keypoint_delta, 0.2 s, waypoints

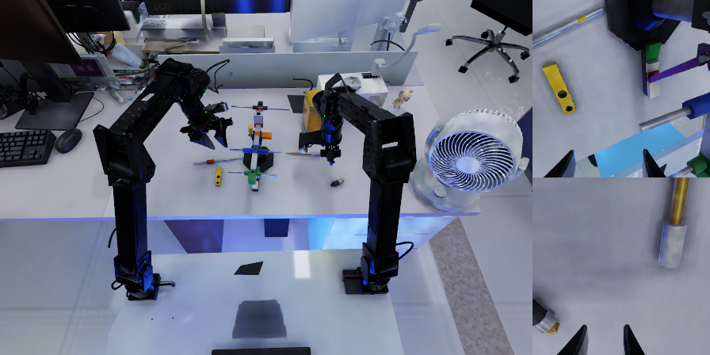R 198 774 584, 11 99 -1, 10 0 99, 22. L -150 685 557, 36 92 -15, 91 -38 -17, 41. Camera 835, -1 84 54, 100 1 0

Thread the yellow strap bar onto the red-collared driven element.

R500501500500501497500501506 L499543526460523493441498478
